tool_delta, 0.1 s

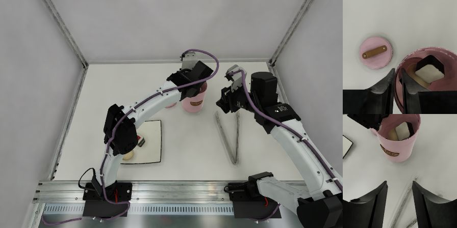R 182 606 410, -54 49 69, 79 0 62, 36. L 42 660 529, -8 59 80, 100 3 8, 9. Camera 846, -2 87 50, 100 3 0

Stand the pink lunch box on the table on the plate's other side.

R500500500500500500499 L502505503499501498491
